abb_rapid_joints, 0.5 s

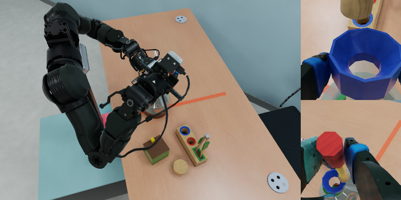R joints 22 43 19 123 84 -4 -76, 309 -146 436, 71 62 -33, 55 -78 -29, 16. L joints -36 -36 59 105 -37 -10 34, 306 -37 228, 44 -73 -53, -89 -41 -17, 50. Camera 122 -561 922, 15 55 -82, 96 -27 0
T_ROB_R: MoveAbsJ [21.8,42.7,19.1,123.5,84.0,-4.5,-76.0], vmax, fine, tool0;
T_ROB_R: g_MoveTo 15.6;
T_ROB_L: MoveAbsJ [-35.5,-36.1,59.4,104.6,-37.4,-9.6,33.6], vmax, fine, tool0;
T_ROB_L: g_MoveTo 50.4;

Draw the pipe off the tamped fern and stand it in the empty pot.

T_ROB_R: MoveAbsJ [2.2,36.2,33.8,129.6,76.4,8.5,-72.9], vmax, fine, tool0;
T_ROB_R: g_MoveTo 0.0;
T_ROB_L: MoveAbsJ [-34.6,-38.9,57.3,106.8,-39.9,-10.2,30.1], vmax, fine, tool0;
T_ROB_L: g_MoveTo 8.8;
